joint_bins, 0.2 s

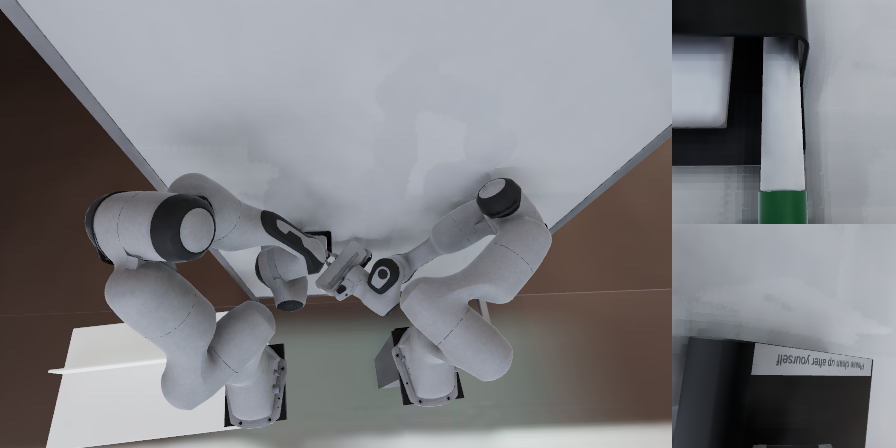R joints -51 79 38 -147 126 114 -16, 333 8 166, 75 66 -9, -66 74 -13, 0. L joints 38 21 -61 -166 156 108 64, 379 101 275, 93 -5 -36, 5 100 0, 18. Camera -128 4 1289, 46 -3 -89, -11 -99 -2

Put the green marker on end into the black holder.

128 128 128 128 128 128 128 0 123 133 134 129 131 124 129 0
